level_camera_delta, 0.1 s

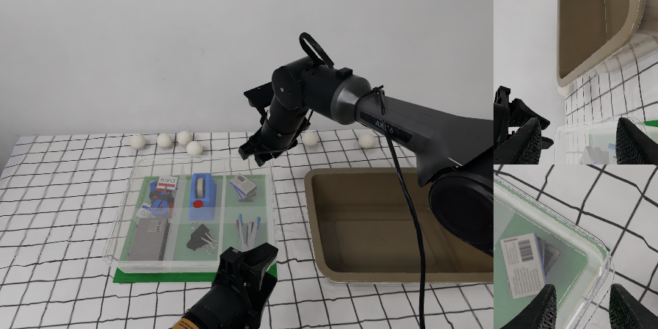R 29 438 440, -17 94 30, 84 -1 54, 30. L 17 404 188, 60 30 74, -1 93 -36, 42. Camera 546, -2 73 69, 100 3 0

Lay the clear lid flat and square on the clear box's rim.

R526457494502499502505 L496464497509498500501
